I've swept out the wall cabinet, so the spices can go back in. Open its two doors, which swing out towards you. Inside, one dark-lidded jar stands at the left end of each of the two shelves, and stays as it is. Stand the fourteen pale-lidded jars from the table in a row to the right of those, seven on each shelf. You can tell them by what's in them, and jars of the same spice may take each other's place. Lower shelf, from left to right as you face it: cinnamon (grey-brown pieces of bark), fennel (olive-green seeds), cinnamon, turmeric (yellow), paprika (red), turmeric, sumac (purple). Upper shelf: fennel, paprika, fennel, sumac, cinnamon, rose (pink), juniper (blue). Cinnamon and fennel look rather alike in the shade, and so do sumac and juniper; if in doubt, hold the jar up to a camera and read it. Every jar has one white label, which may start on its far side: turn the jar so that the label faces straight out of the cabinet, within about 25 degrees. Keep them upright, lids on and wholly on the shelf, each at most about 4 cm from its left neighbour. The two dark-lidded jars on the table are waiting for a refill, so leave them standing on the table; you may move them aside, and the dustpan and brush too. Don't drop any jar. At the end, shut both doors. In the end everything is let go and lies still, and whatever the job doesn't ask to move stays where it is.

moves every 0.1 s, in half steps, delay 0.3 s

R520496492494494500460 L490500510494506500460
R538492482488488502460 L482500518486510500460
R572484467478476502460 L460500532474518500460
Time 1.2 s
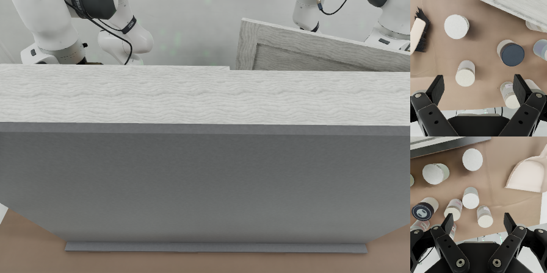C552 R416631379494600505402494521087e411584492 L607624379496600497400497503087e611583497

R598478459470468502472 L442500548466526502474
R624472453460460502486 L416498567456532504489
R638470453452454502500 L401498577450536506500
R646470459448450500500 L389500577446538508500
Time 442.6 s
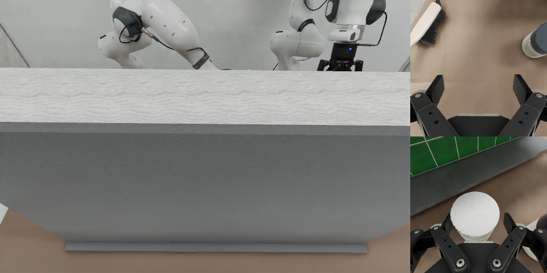C552 R510696370457562434416499554086e445604470 L622653420499588453400500501088e630606570

R510510490
R510510490
R510510490
R510506492
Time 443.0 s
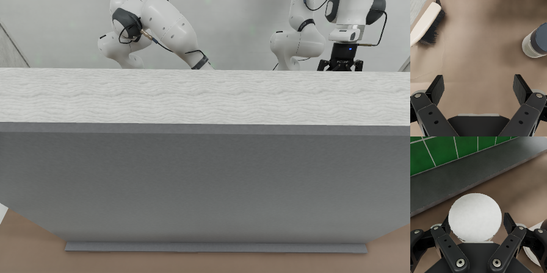C552 R509698368457561434416499554086e445605469 L622653420499588453400500501088e630606570

R510502494
R510498496
R508496498
R504496500
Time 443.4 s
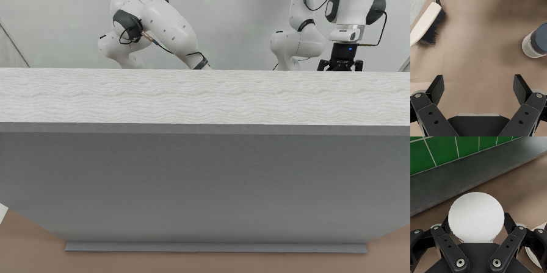C552 R509699368457560433416499554086e446606469 L622653420499588453400500501088e630606570

hold
hold
R496498502
R496500502
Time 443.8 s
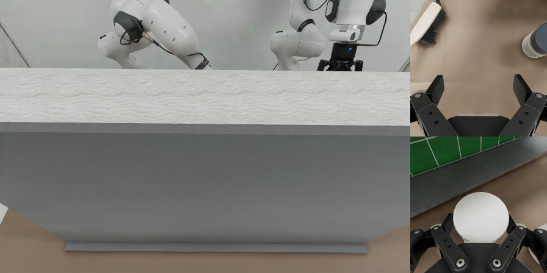C552 R511699367458561433415500553086e446607468 L622653420499588453400500501088e630606570

R496500502
R496500502
hold
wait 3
R500500500500500500460
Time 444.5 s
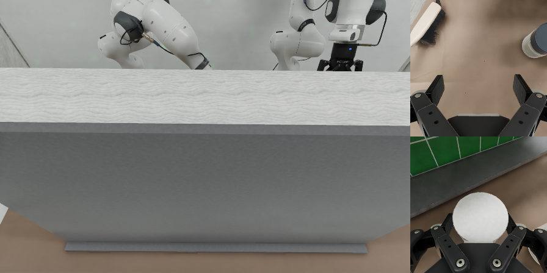C552 R510699367457560433416500554086e446607468 L622653420499588453400500501088e630606570

R500500500500500500460
R500500500500500500460
R500500500500500500460
R500500500500500500460
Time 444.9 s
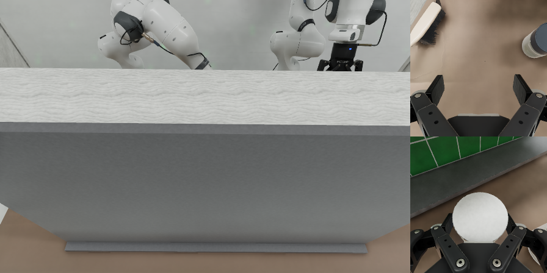C552 R510699367457560433416500554077e446607468 L622653420499588453400500501088e630606570

R500500500500500500460
hold
hold
hold
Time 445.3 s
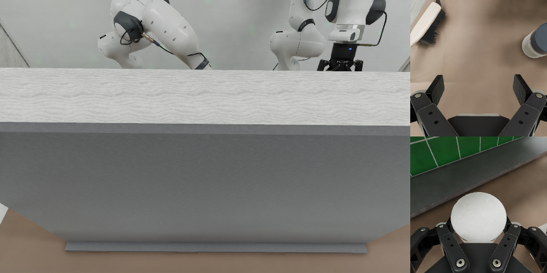C552 R510699367457560433416500554077e446606468 L622653420499588453400500501088e630606570

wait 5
R498472500
R496444500
R478402492500496500490
R458364488500494500490
R426340483500490498490
R402332483502488496490
R386338487504486496490
R378346493504484496490
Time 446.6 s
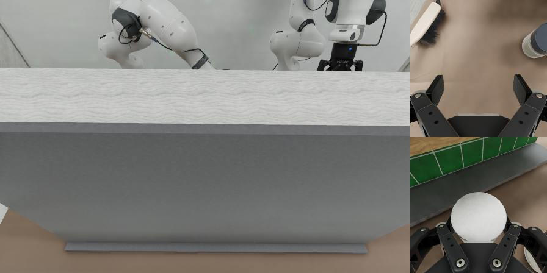C552 R509689364458559431414499552077e444603470 L622653420499588453400500501088e630606570

R378354497504484496490
R382358499504484496490
R382360499502482498490
R382360499502482496490
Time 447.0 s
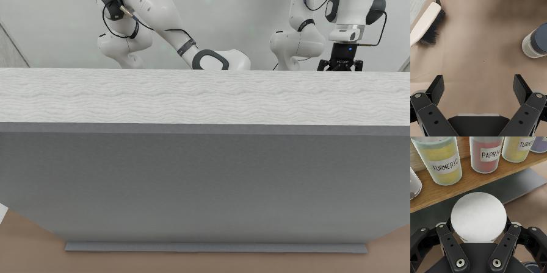C552 R496665357463559428411499546077e433593479 L622653420499588453400500501088e630606570

R380362499502482496490
R378364499500480496490
R376364499500480496490
R376368501500478494490
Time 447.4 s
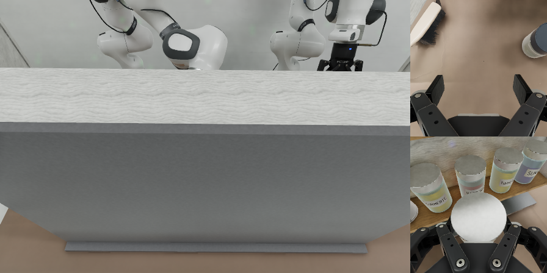C552 R480644352468560426408498538077e424586490 L622653420499588453400500501088e630606570

R374370503500478494490
R372372505498476494490
R368376509496474494490
R364380511496474494490
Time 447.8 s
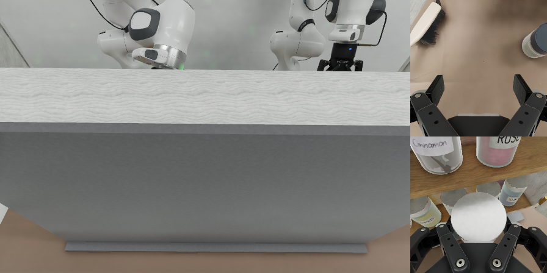C552 R462625348476561424404497528077e417582499 L622653420499588453400500501088e630606570

R360392517496472492490
R360402521494472492490
R382422525494474492490
R404440527494478492490
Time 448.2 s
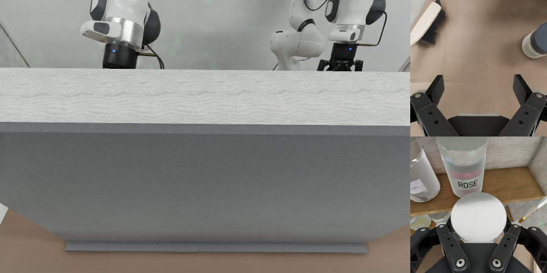C552 R442608346485562423401497516077e413581507 L622653420499588453400500501088e630606570

R448462526494484492490
R480474522492490490490
R500480520492494490490
R506482518492496490490
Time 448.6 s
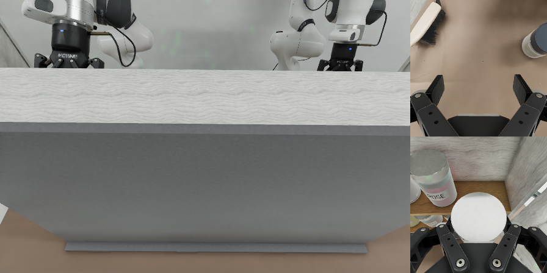C552 R423599347494563422400496504077e408580511 L622653420499588453400500501088e630606570

R502482518492496490490
R496478518492498490490
R494482518494498492490
R494488518
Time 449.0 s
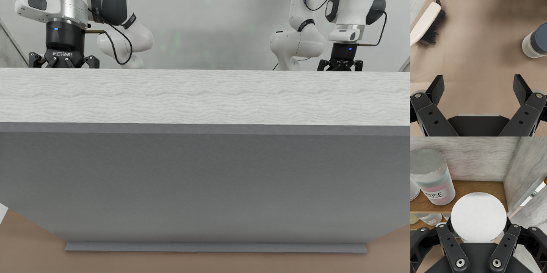C552 R422598347496563422400496502077e407580512 L622653420499588453400500501088e630606570

R498494512
R502500504
R504502498
R502502492
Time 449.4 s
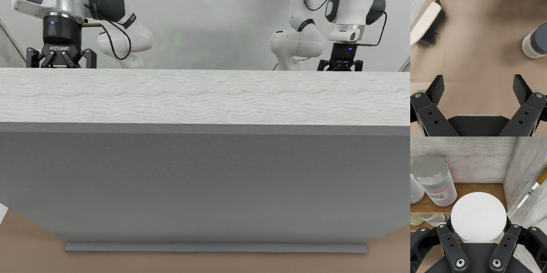C552 R421596349499560420400500501077e406580515 L622653420499588453400500501088e630606570

R500502492
R500500492
R500500492
R500500492
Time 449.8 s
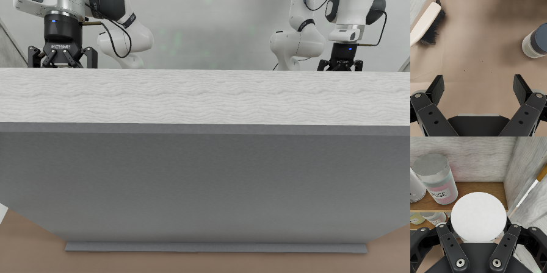C552 R422596350500560420400501500077e406580516 L622653420499588453400500501088e630606570

R500500492
R500500492
R500498492
R500498492
R498496494
R498494496
R498494496
R498494498
hold
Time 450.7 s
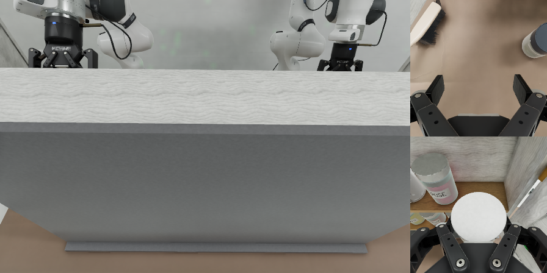C552 R422597350500560420400500500077e406580515 L622653420499588453400500501088e630606570

hold
hold
hold
hold
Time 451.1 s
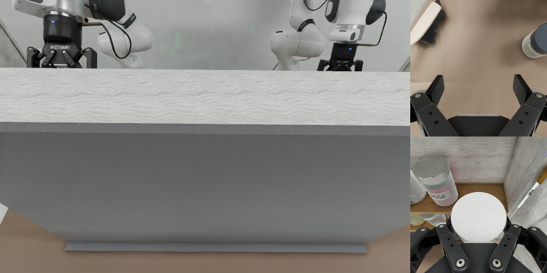C552 R422596349500560420400500500077e406580515 L622653420499588453400500501088e630606570

R500502480
R500504458
R500504434
R499506416
R499504406
R501502402
R501500404
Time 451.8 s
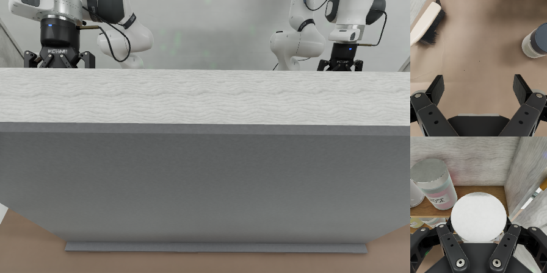C552 R422596345500560420400501500077e407580510 L622653420499588453400500501088e630606570

R501498406
R499496412
R499494416
R498498440
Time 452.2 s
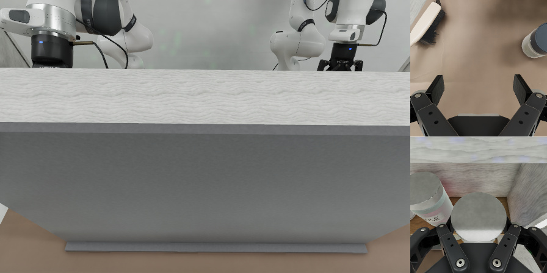C552 R422597331500560420400501500077e410582498 L622653420499588453400500501088e630606570

R498500464
R498504484
R498504498
R498500504
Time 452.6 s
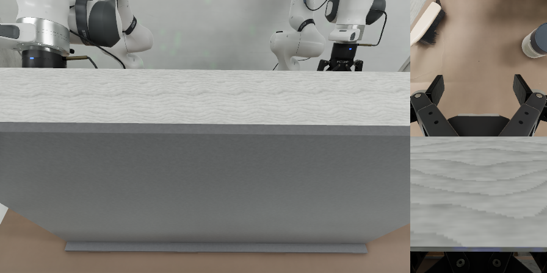C552 R422598320500560420400500500077e412585487 L622653420499588453400500501088e630606570

R498498504
R498498504
R498498504
R498498504
R498498504
R500498504
R500498506
R500500506
R500500506
R500500506
R500500506
R500500504
R500502504
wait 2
